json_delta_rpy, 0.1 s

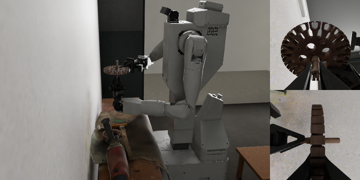R 449 79 447, 73 69 0, -1 1 100, 17. L 483 124 406, 0 4 100, -99 -14 1, 17. Camera 547 1797 919, -10 -93 -34, -99 11 0

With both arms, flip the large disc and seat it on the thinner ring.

{"right": {"position": {"x": 1.3, "y": -0.9, "z": 1.6}, "rotation": {"roll": 0.4, "pitch": -1.0, "yaw": -0.4}, "grip": 0.51}, "left": {"position": {"x": -0.4, "y": 0.7, "z": 0.2}, "rotation": {"roll": 0.0, "pitch": -0.1, "yaw": 0.0}, "grip": 0.00}}
